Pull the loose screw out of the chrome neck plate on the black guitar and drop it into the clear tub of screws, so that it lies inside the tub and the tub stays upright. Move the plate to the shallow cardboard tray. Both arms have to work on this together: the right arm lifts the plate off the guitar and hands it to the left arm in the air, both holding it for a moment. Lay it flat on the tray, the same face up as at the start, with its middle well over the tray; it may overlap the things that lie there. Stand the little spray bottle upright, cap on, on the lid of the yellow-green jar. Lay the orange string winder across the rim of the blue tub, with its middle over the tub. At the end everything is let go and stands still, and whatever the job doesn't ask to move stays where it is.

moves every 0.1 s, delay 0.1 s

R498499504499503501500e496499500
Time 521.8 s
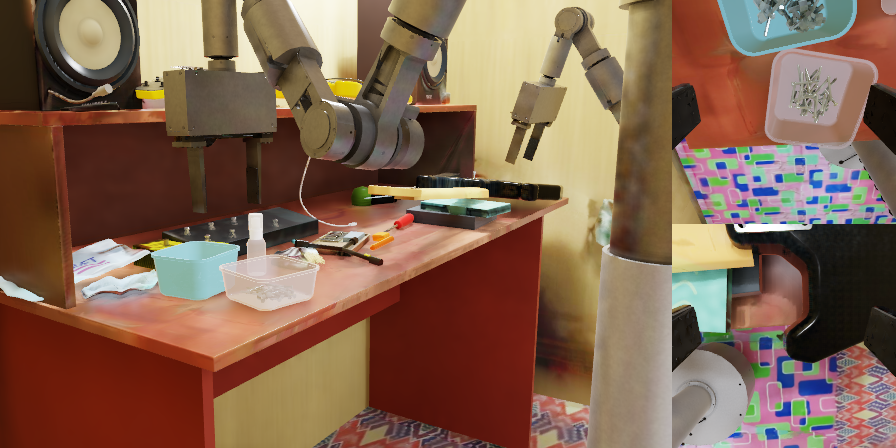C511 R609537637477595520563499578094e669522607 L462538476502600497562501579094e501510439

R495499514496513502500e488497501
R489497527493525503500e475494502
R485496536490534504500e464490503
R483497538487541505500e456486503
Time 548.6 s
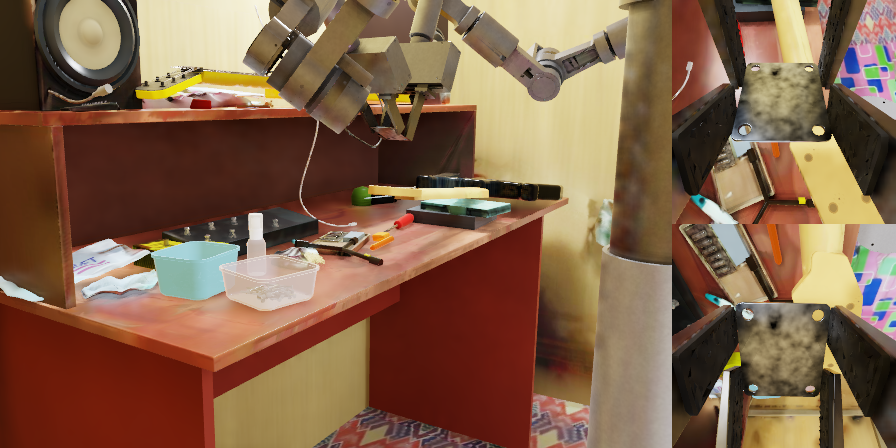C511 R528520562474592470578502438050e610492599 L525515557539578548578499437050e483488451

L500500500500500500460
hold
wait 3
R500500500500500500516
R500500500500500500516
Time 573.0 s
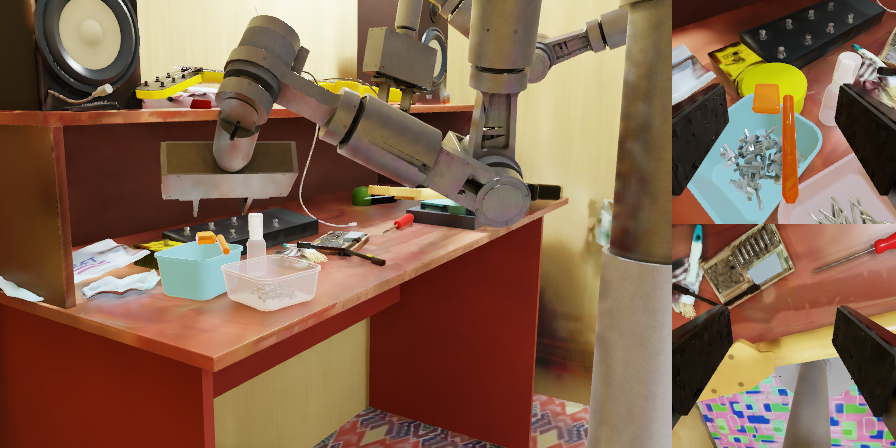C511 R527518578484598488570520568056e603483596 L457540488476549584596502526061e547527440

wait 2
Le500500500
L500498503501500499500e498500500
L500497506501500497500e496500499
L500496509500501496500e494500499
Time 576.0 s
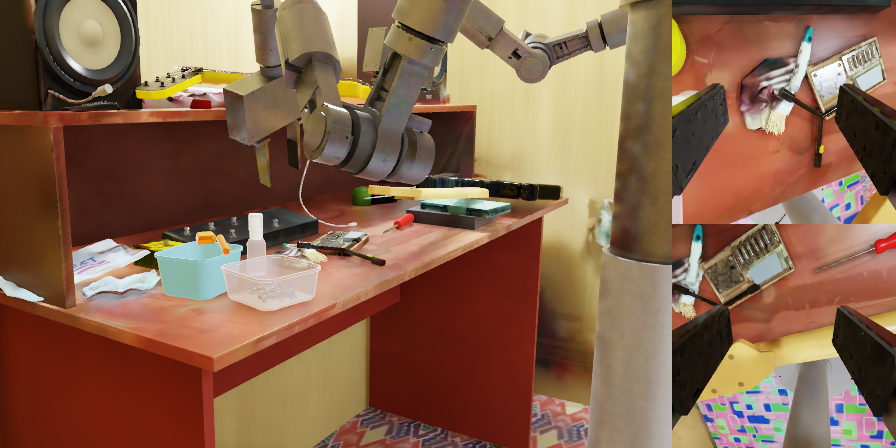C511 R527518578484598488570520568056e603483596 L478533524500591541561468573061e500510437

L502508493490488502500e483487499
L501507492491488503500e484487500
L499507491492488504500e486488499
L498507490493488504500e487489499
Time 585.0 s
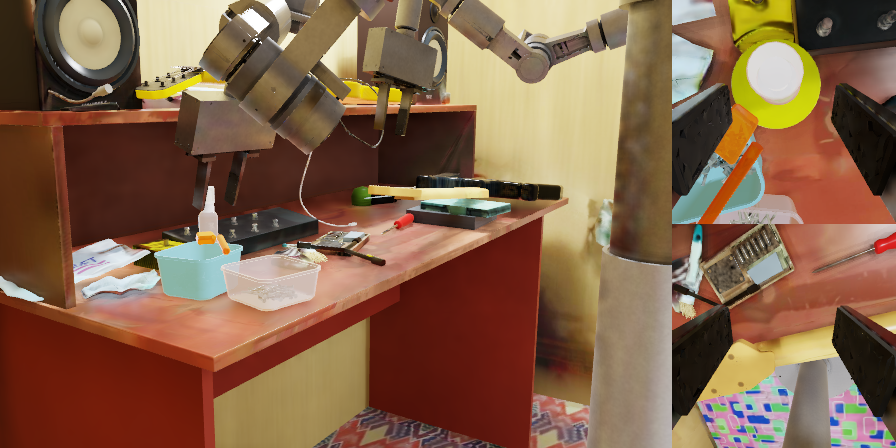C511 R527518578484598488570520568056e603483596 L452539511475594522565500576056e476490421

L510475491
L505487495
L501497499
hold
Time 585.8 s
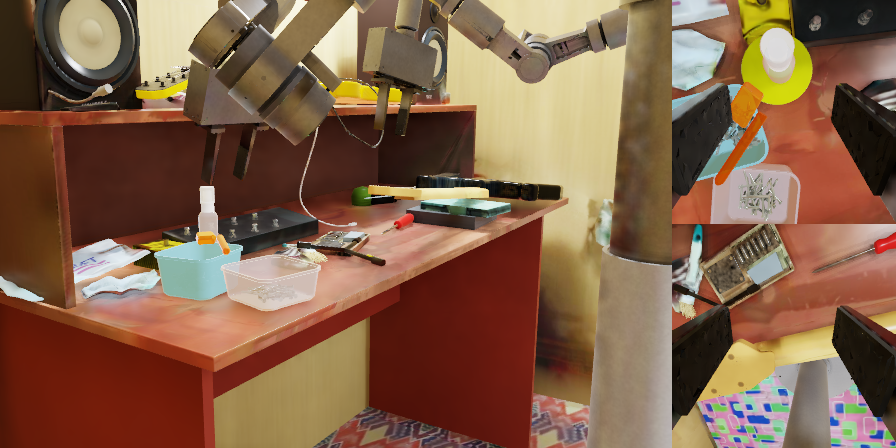C511 R527518578484598488570520568056e603483596 L455532508475594522566500576056e474488420

hold
hold
hold
hold
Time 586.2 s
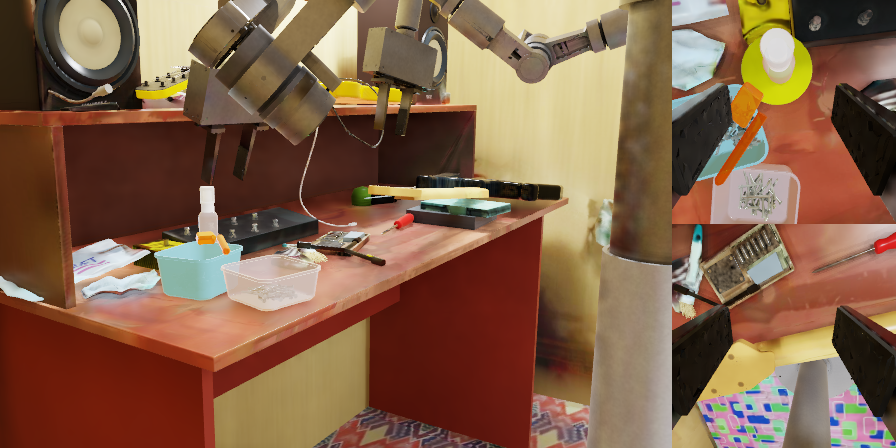C511 R527518578484598488570520568056e603483596 L455532508475594522566500576056e474488420

hold
hold
hold
hold
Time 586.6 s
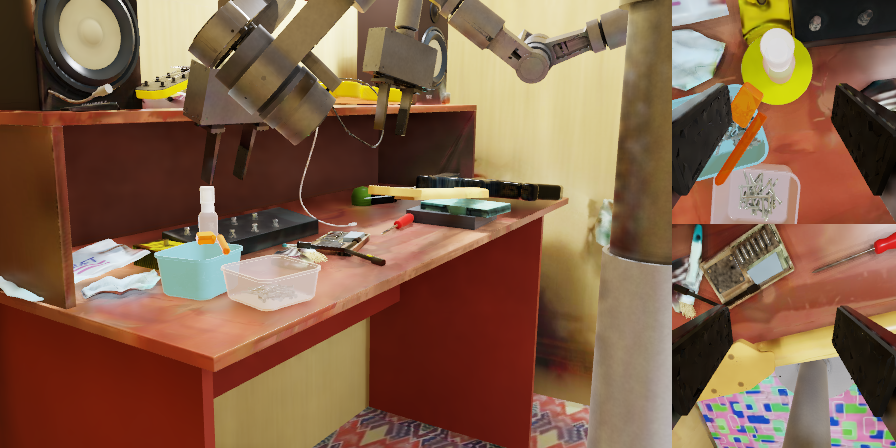C511 R527518578484598488570520568056e603483596 L455532508475594522566500576056e474488420

done
